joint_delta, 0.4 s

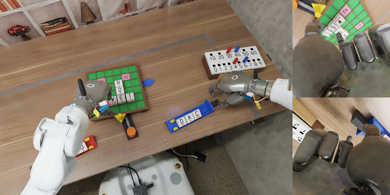R joints -103 -66 29 -105 -29 25 19, 398 -378 64, 2 1 -100, -99 -12 -2, 35, tips -64 -141 231, -61 -186 232, -30 -138 133, -6 -138 135, 8 -150 123. L joints 39 39 40 -132 60 25 -55, 478 34 150, -1 0 -100, 100 -10 -1, 40, tips -68 140 221, -67 191 222, -35 150 122, -17 156 123, 5 158 114. Camera 173 11 783, 41 -15 -90, -35 -94 0

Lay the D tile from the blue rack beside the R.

R512492478514498503489499t500500500i500500500 L500500500500500500500502t500500500i500499500l500500500
